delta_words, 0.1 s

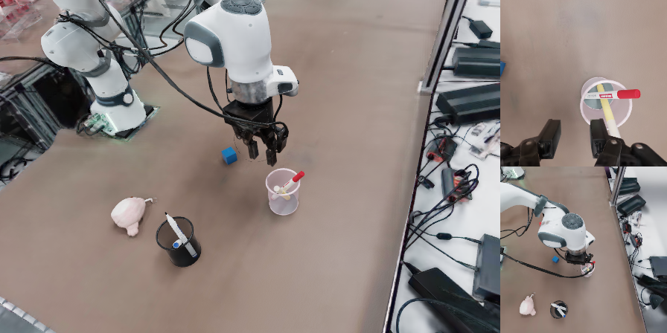R -35 584 556, 2 100 -4, 84 -4 -55, 34. Camera 751, -8 74 67, 99 11 0

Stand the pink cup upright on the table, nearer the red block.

R right 9 down 4 near 4 tipaway 1 ccw 2 tipright 1 close 1
